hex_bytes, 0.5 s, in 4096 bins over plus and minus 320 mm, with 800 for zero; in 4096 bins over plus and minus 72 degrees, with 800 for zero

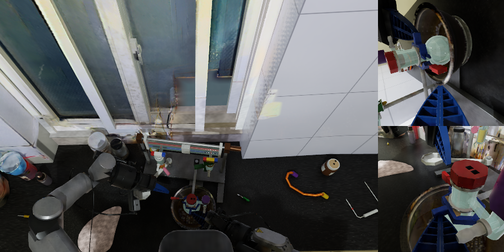R 1 1221 233, -80 38 46, 50 -1 87, 0. L -111 1195 321, 81 57 -14, -56 82 11, 0. Camera 1316, -1 89 45, 100 2 0

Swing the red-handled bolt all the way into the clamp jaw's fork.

800800800800800800FFF8348028A28007FE800FFF
